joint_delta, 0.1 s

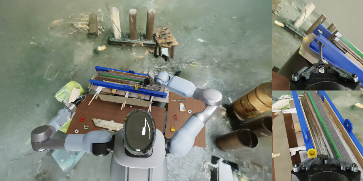R joints 41 50 -80 96 88 -34 -11, 552 14 683, 28 58 -76, 89 -45 -1, 0. L joints 31 0 44 -80 -122 -6 42, 496 498 595, 86 -40 -31, -13 -76 63, 14. Camera -101 0 1794, 46 3 -88, 4 -100 -2

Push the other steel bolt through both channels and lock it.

R496561512399532502512500 L487481488512510515484486
